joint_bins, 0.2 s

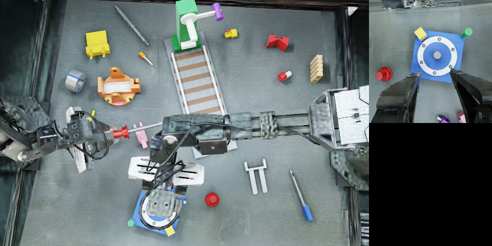R joints 4 31 -22 31 74 -88, -142 50 127, -50 8 -86, 8 100 5, 39. L joints -31 -14 75 -71 -47 34, -1 183 69, 29 -81 -50, 95 31 4, 16. Camera -184 7 948, 25 1 -97, 5 -100 1

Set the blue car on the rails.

130 130 127 127 126 123 153 128 128 128 128 128 128 0
